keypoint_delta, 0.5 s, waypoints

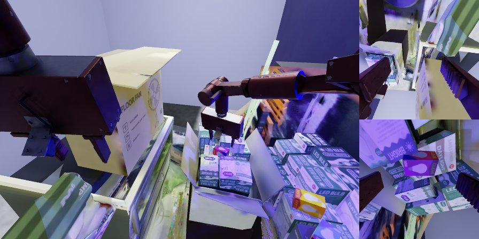R 188 468 615, 17 96 24, -82 1 57, 92. L -163 192 219, 2 97 26, -100 0 6, 68. Base. Camera 781, 0 51 86, 100 0 0

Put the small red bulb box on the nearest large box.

R501509502497500504506500499 L500500500496500500505500500
